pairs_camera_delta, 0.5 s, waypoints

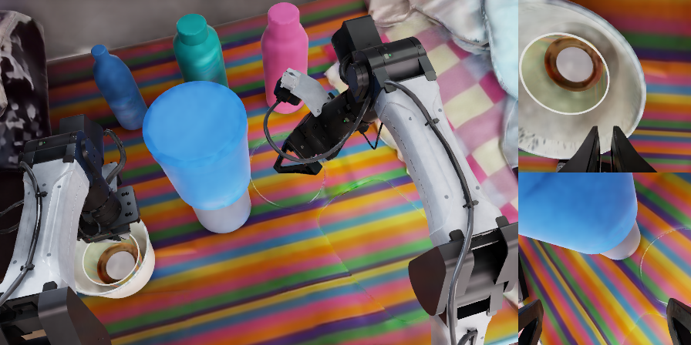R 56 -37 732, -59 39 71, 45 -57 69, 93. L -239 106 795, 6 52 85, 95 -29 11, 12. Camera 880, -7 -47 -88

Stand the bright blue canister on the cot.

R: grip=-1 | L: position x=-1 y=-10 z=-9 rotation rx=+2.4 ry=-0.2 rz=+0.4 grip=-1
